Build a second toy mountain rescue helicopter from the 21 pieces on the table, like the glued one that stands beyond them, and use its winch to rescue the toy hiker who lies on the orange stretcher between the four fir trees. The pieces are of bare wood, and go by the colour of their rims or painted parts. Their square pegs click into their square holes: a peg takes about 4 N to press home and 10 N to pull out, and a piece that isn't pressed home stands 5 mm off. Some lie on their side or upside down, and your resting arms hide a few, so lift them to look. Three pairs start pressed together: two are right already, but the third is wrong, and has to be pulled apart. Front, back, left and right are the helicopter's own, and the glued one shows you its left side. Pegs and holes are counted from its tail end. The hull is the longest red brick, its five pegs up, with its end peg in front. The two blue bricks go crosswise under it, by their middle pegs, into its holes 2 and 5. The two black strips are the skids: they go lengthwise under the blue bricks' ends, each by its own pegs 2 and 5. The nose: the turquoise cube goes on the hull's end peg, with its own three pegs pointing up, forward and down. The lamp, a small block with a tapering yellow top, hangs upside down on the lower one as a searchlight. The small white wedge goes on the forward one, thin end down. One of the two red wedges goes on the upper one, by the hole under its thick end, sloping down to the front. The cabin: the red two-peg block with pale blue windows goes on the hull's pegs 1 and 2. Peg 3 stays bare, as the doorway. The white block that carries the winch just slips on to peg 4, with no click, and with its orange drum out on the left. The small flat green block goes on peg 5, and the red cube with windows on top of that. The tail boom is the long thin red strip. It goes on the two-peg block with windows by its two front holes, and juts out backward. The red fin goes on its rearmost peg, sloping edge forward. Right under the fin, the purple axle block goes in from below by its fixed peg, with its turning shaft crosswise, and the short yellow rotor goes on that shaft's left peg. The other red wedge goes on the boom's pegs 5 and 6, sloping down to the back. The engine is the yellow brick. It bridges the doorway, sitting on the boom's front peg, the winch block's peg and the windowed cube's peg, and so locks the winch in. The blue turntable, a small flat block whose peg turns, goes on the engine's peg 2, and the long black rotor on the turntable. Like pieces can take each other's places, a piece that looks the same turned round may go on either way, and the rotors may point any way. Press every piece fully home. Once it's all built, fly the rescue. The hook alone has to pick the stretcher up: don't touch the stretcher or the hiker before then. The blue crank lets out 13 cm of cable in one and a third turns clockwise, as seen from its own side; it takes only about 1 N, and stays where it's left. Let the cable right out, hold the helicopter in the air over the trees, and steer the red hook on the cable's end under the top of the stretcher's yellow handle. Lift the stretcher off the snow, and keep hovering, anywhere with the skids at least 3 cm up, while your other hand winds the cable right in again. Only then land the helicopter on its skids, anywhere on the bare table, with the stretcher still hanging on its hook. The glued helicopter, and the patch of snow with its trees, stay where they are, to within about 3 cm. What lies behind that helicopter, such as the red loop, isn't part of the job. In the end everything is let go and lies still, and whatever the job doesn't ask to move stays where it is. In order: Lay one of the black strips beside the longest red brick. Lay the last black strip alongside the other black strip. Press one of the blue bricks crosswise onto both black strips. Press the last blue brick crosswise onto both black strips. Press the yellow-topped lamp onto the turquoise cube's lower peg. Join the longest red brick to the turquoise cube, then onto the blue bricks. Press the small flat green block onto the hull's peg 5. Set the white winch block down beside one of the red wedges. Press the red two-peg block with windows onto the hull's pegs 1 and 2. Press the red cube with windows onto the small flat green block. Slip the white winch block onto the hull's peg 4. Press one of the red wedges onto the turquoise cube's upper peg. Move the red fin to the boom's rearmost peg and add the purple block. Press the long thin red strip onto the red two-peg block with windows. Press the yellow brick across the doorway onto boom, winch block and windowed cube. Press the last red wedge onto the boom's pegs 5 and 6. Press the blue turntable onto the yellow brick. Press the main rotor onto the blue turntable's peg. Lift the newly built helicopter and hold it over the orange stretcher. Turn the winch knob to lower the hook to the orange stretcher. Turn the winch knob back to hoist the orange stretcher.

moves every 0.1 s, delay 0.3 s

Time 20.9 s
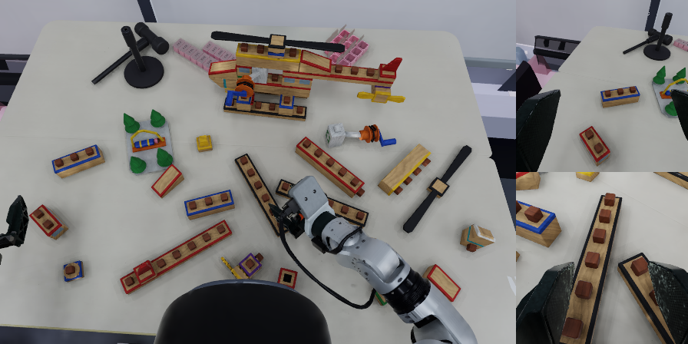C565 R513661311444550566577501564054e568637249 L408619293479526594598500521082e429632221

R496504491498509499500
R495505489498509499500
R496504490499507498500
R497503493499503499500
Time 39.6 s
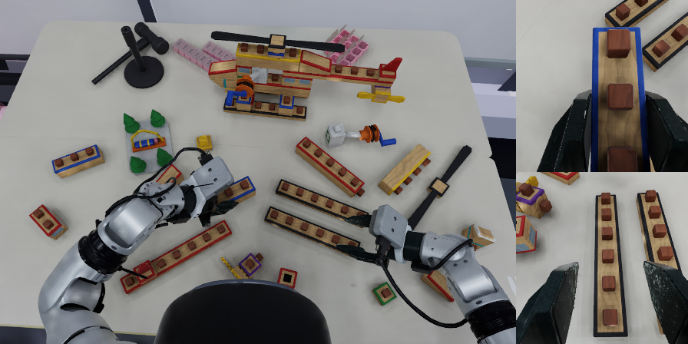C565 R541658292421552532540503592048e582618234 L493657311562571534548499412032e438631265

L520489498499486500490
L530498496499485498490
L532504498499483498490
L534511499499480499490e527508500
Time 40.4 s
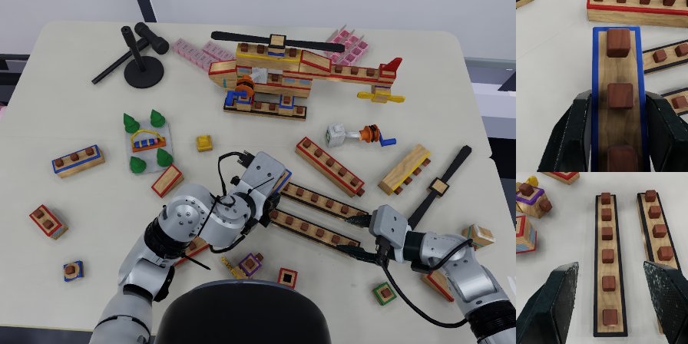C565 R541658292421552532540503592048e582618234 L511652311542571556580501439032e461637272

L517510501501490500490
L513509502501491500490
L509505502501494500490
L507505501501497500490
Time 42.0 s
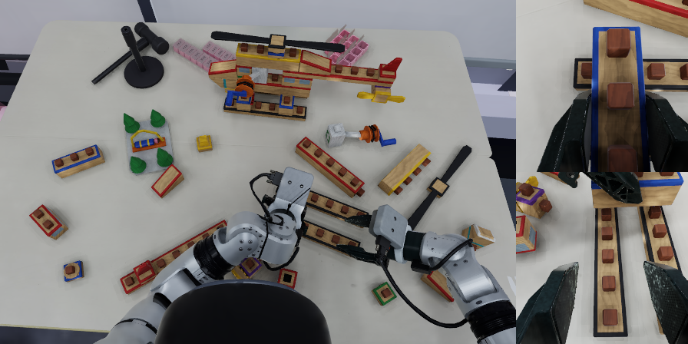C565 R541658292421552532540503592048e582618234 L520663312526571565592501461032e472641267

L502497500
L502498500
L502498500
hold
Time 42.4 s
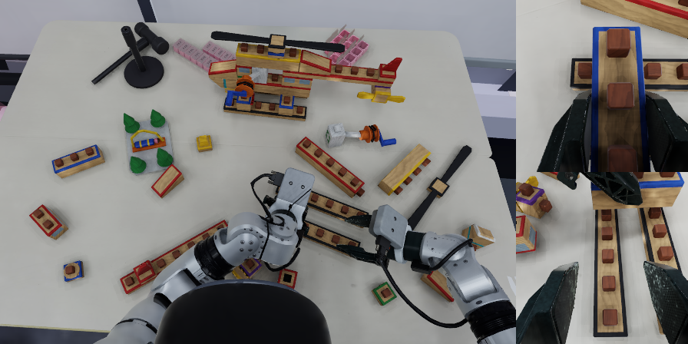C565 R541658292421552532540503592048e582618234 L521663311527571565592501461032e472641267

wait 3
L501502500
L502504499500499501490
L502507498
L501509498
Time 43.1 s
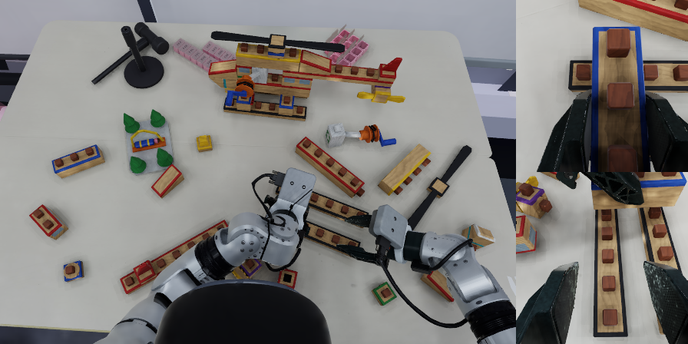C565 R541658292421552532540503592048e582618234 L522663311527571565592501461032e472641267

L499509499
L499507499
L498506499
L498505499
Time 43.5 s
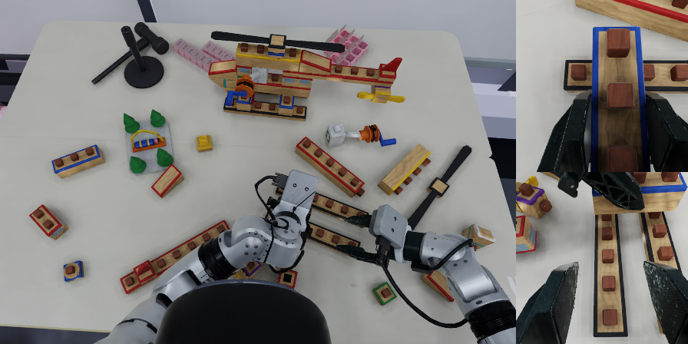C565 R541658292421552532540503592048e582618234 L523664311527570566592501461032e473641267

L498506499
L498506499
L498507499
L497507499
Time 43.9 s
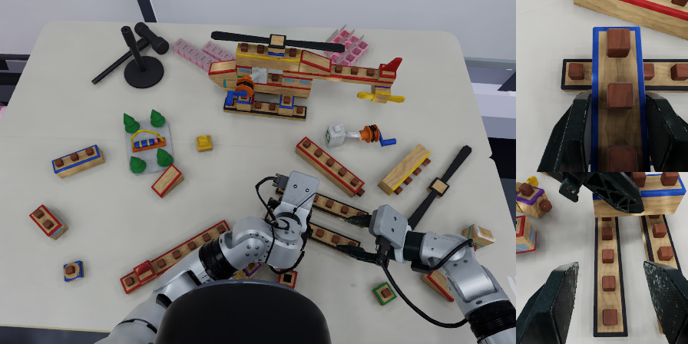C565 R541658292421552532540503592048e582618234 L523664311527570566592501461032e473642266

L497506499
L496506498
L497506498
L497506498498499501490
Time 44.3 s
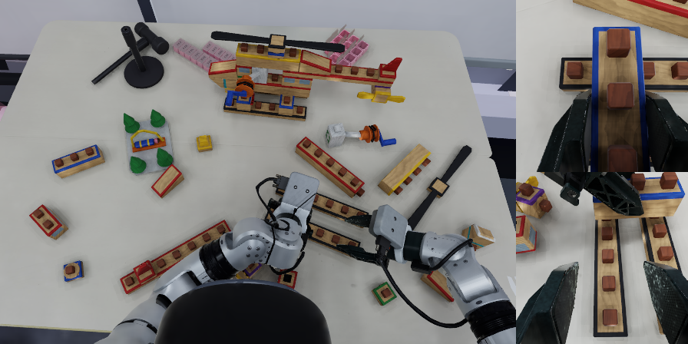C565 R541658292421552532540503592048e582618234 L523665311527570566592501461032e473642266

L498505498
L498505498
L498505498
L498505498
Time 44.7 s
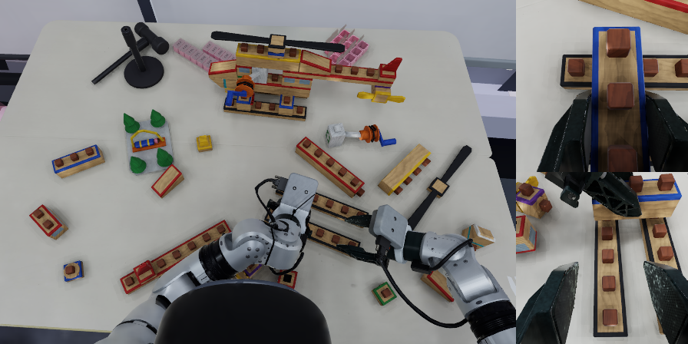C565 R541658292421552532540503592048e582618234 L523666311527570566592501461032e472642266

L498505498
L498505498
L498503499
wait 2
L499505499499501501490
L498511497498501502490
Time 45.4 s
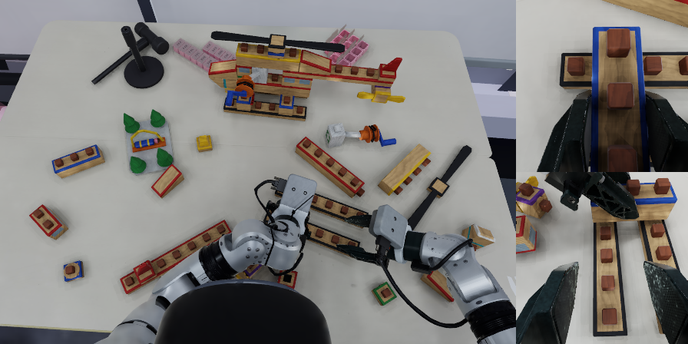C565 R541658292421552532540503592048e582618234 L522667310526571565592501462032e472642266

L496515496497501503490
L495518494496501504490
L495518494494501505490
L494517494492501506490
L494516494493501506490
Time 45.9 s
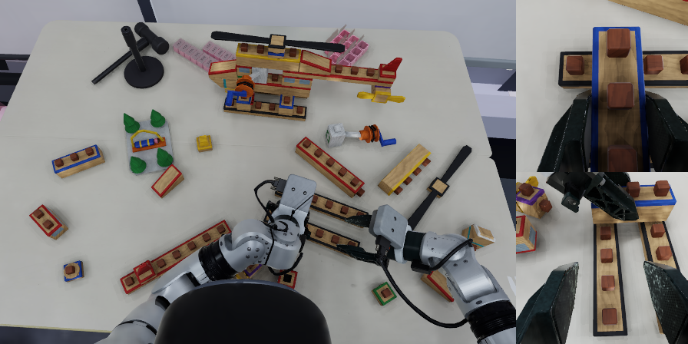C565 R541658292421552532540503592048e582618234 L522668310526572564592501462032e472642266

L494516493493502505490
L494515492499502503490
L493515491503502501490
L494513492503501501490
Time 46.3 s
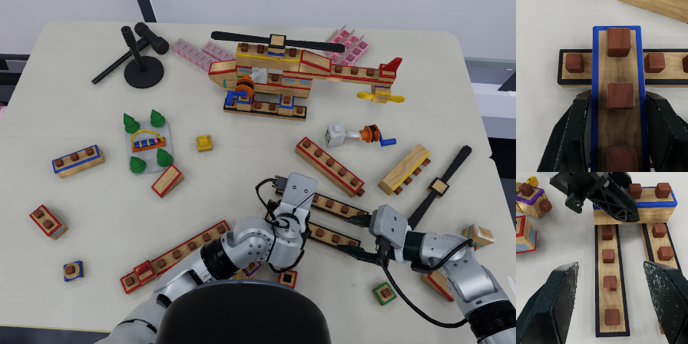C565 R541658292421552532540503592048e582618234 L522668311525573563592501462032e473642266

L495513493500501503490
L494515494495501505490
L494515494493501506490
L496508497495500504490
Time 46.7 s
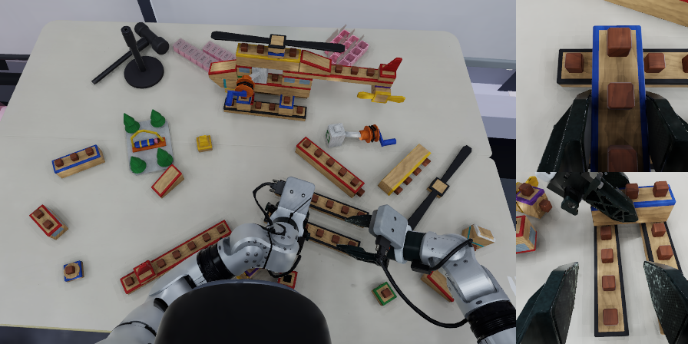C565 R541658292421552532540503592048e582618234 L522668310528570566592500462032e471643265

L499501499499500502490
L500498500
L501496501501500500490
L501497501
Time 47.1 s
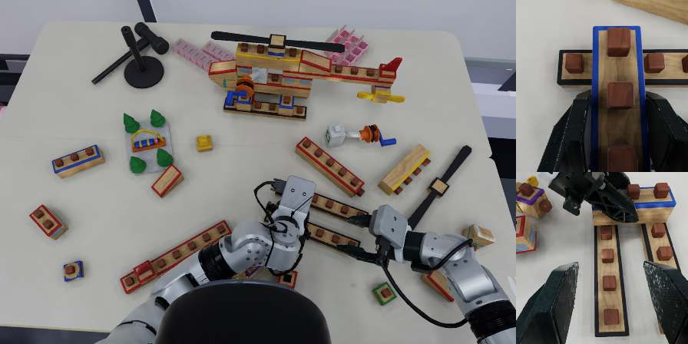C565 R541658292421552532540503592048e582618234 L522668311527571565592501462032e472643265

L501497501
L501497501
L501497501
L501497501
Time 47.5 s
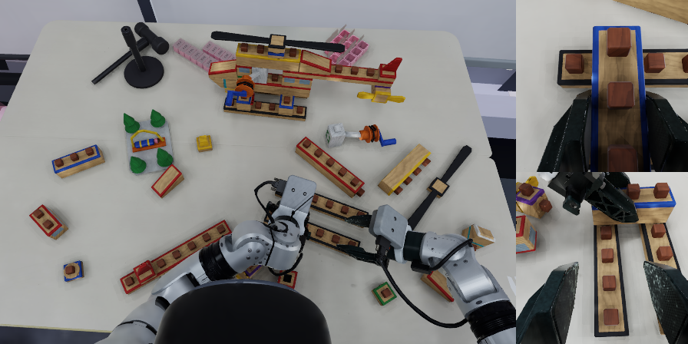C565 R541658292421552532540503592048e582618234 L522668310526571565592501462032e472643265

L501497501
L501498501
L501498501
L500498501
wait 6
L500500500500500500519
L500500500500500500519
L500500500500500500517
L500502499
L500502499
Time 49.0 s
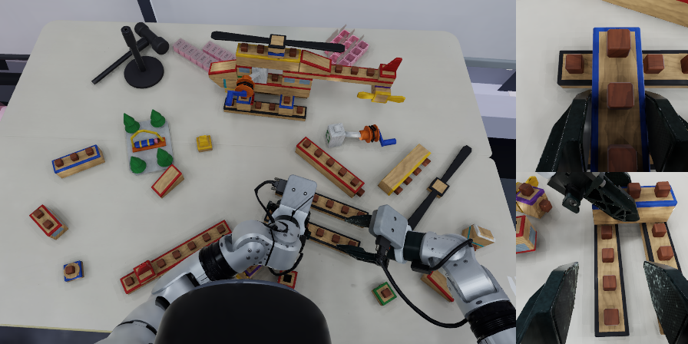C565 R541658292421552532540503592048e582618234 L522667311527571566592501461040e472642266

L500502499
hold
L499495499
L500488498
L498479497
L497473497500500499500
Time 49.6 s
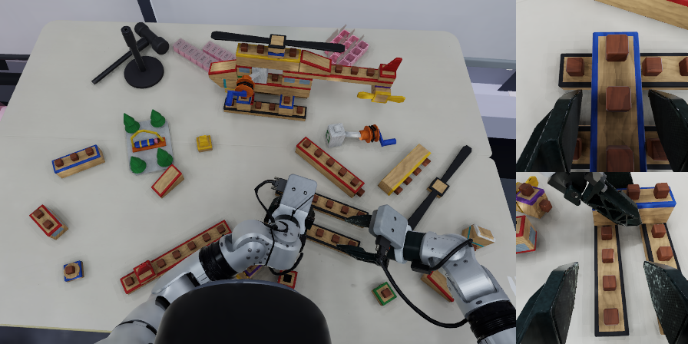C565 R541658292421552532540503592048e582618234 L522667311526571566592501462049e472642266

L484474499500497498533
L473476501500494497533
L470481502501493497521
L467486503501492497505
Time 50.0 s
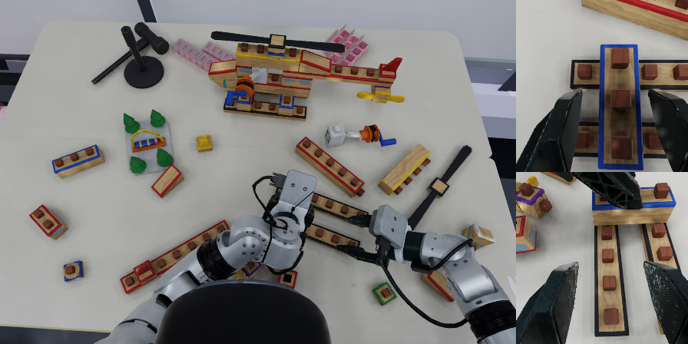C565 R541658292421552532540503592048e582618234 L521661311525570566593502463055e472642266

L464489504501491497500
L460489504501490497500
L461491503500489496500e450481510
L467495499499488493500
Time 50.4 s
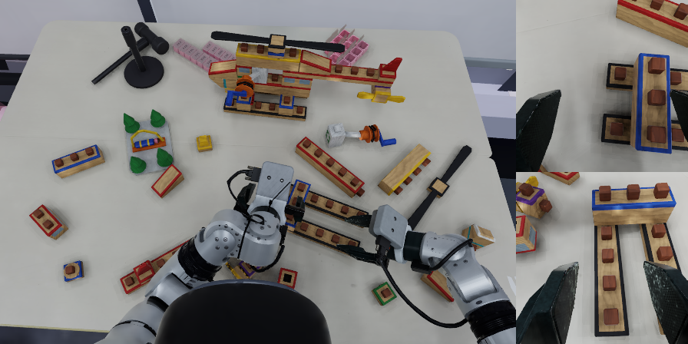C565 R541658292421552532540503592048e582618234 L510654312520569570596500472081e467642267

L471497499499488493500
L464496505502484494500
L461497506502482494500
L470498505502485495500
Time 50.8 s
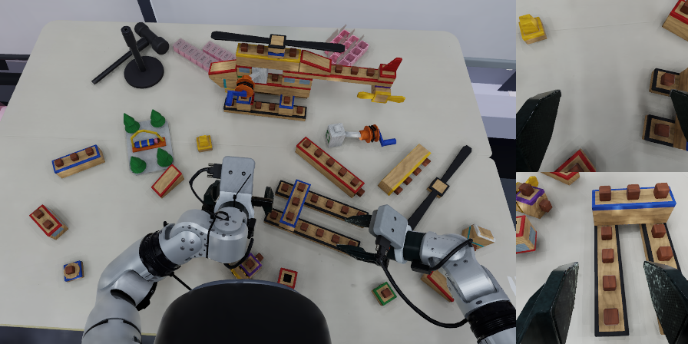C565 R541658292421552532540503592048e582618234 L496652314512567573599497486081e452637269

L467496507504484495500
L463496508504482495500
L467497507503485497500
L467496507504484496500
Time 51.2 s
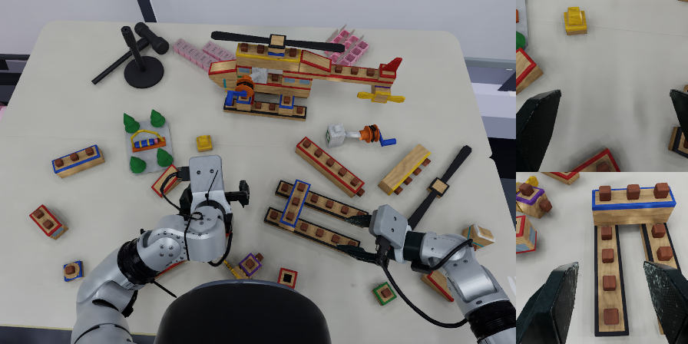C565 R541658292421552532540503592048e582618234 L485652315503566575600491503081e446638265

L462497507504482496500
L466498506503485497500
L465496507504484497500
L460498507503482496500
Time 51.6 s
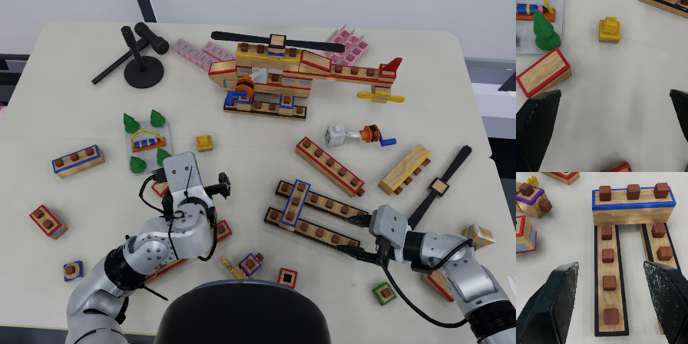C565 R541658292421552532540503592048e582618234 L474652317493564576597486520081e443638261

L465499505503484497500
L463498506503484497500
L460498506503482497500
L465498505502484498500
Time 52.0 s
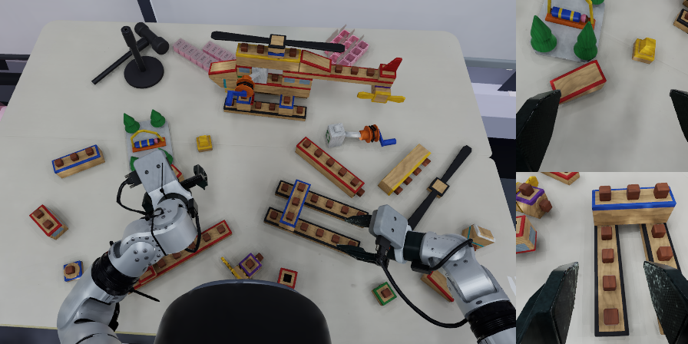C565 R541658292421552532540503592048e582618234 L464652319483563576591481537081e440639258

L463498505503483497500
L458499505503481497500
L464499504502484498500
L462498504502484498500
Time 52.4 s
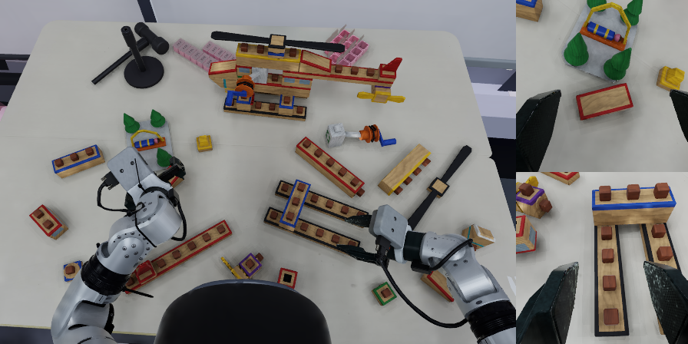C565 R541658292421552532540503592048e582618234 L454652321473562573583476551081e438638256

L458498504503482497500
L464498503503484498500
L462498503503483498500
L458498503503482497500
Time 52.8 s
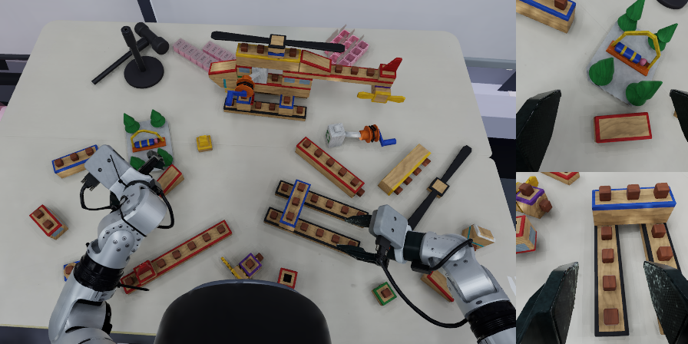C565 R541658292421552532540503592048e582618234 L443652323464563569571471564081e437638256

L463498503502484498500
L461499503502485498500
L458500504503486499500
L454501504503485498500
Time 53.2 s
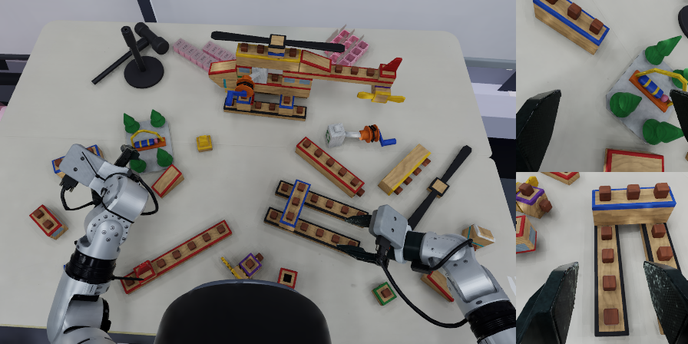C565 R541658292421552532540503592048e582618234 L432653324454564562557467575081e437637256

L453503504503486499500
L455504504502487499500
L457504503502489500500
L464503502501491500500
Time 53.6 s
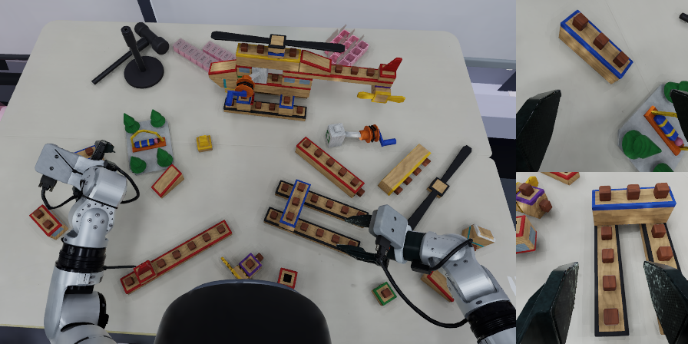C565 R541658292421552532540503592048e582618234 L420654326448564556544463582081e436636258

L469502500501492500500
L474500500501493500500
L477499500501494501500
L480497500501496502500
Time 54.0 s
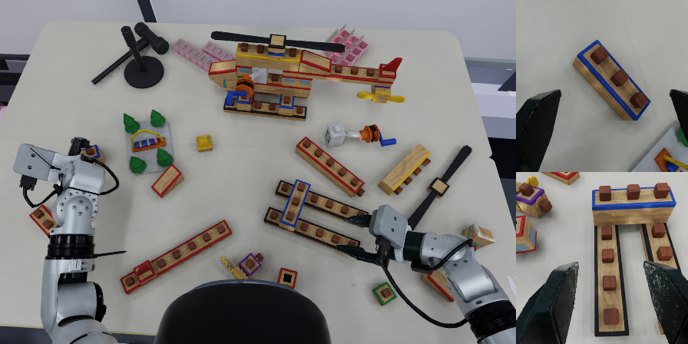C565 R541658292421552532540503592048e582618234 L409657328444565551533461586081e436633260

L482497499501496502500
L483496499501496502500
L484496500501496501500
L484496500501497501500
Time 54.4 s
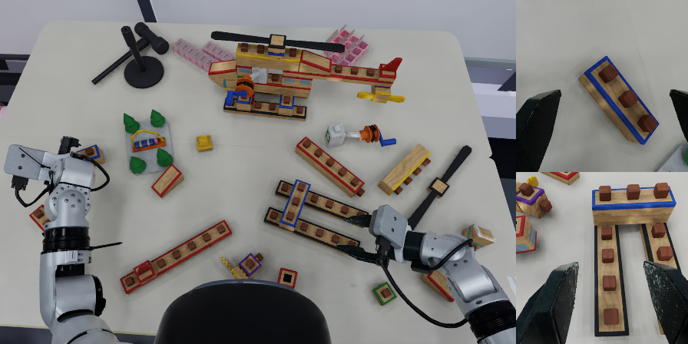C565 R541658292421552532540503592048e582618234 L404659329443566548529461587081e436632262

L485496499501497502500
L488495499501498502500
L491494499
L493493499
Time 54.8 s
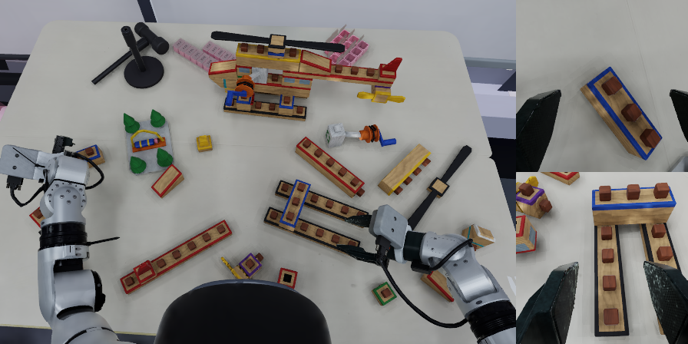C565 R541658292421552532540503592048e582618234 L401660329442566547526460588081e436631263

L493493499
L493493499
L493493499
L495495500
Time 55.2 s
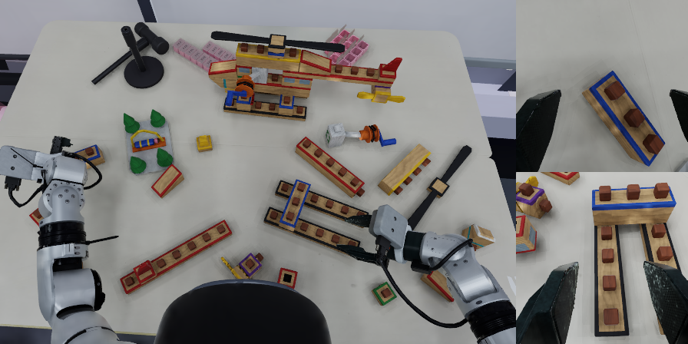C565 R541658292421552532540503592048e582618234 L400660329442566547525460588081e436630263

L497497500
L499498500
hold
hold
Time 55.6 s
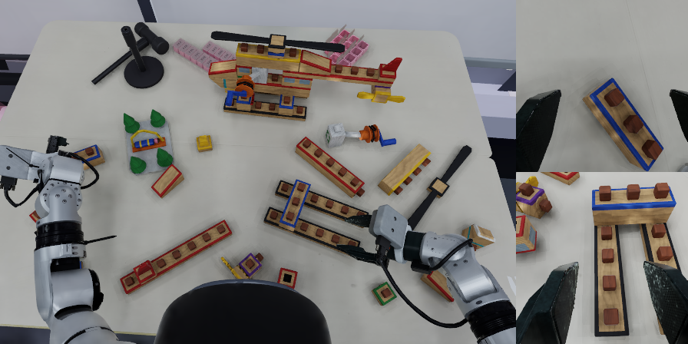C565 R541658292421552532540503592048e582618234 L399659329440565547525460588081e436630263

hold
L500509504
L500516507
L500517506
L500516504
L501514504
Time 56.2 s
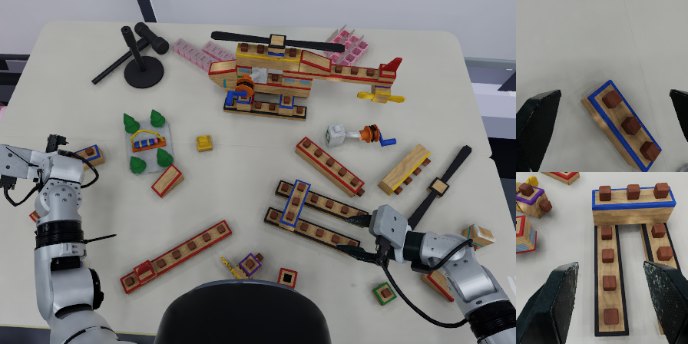C565 R541658292421552532540503592048e582618234 L399659330440565547525459588081e436630264

L501511504
L501511503
L501510504
L502511504
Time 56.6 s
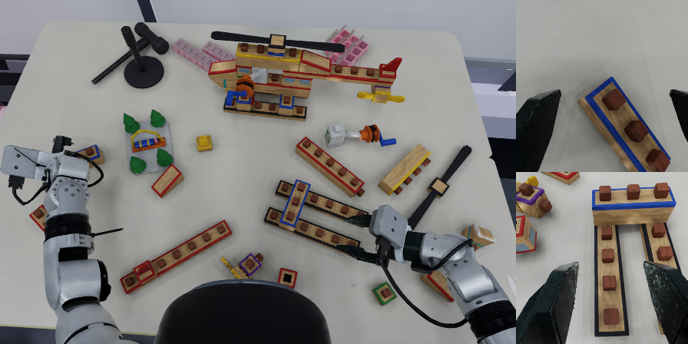C565 R541658292421552532540503592048e582618234 L398664332440565547525459588081e438629267

L501508502
L502508502
L502508503
L503507504
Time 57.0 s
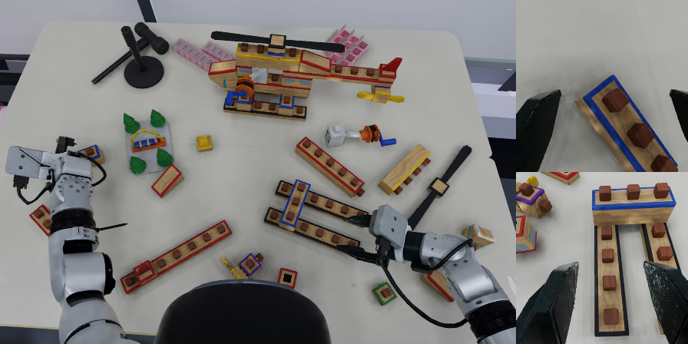C565 R541658292421552532540503592048e582618234 L398666333440565547524459588081e440628269

L501507502
L502506501
L502504500
L502502501
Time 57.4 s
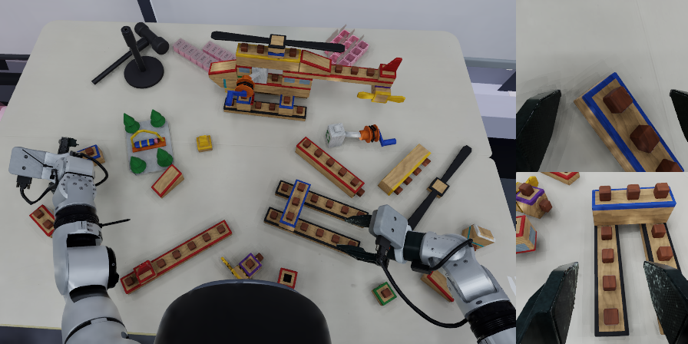C565 R541658292421552532540503592048e582618234 L398668334440565547524459588081e442627271

L502501502499502501460
L502502501499502501460
L503501501499502501460
L503501501499501500460
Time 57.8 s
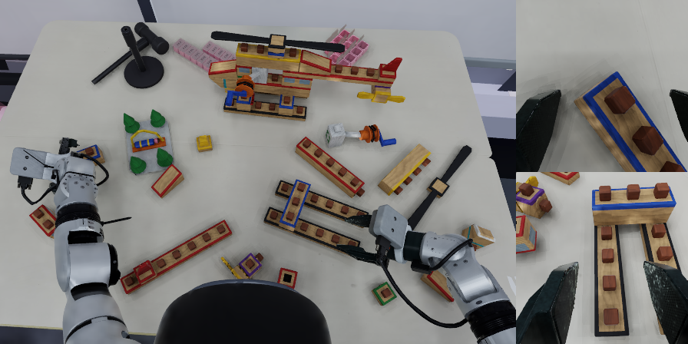C565 R541658292421552532540503592048e582618234 L398669334440565547524459588075e442626272

L502502500499501500461
L501502499499500499463
L501502500500500500463
L501502500500500499463
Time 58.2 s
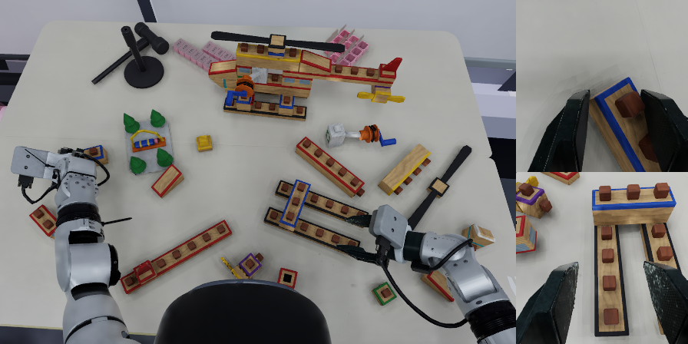C565 R541658292421552532540503592048e582618234 L398669334440565547526460588038e442626272

L501502500
L501502499
L501502499
hold
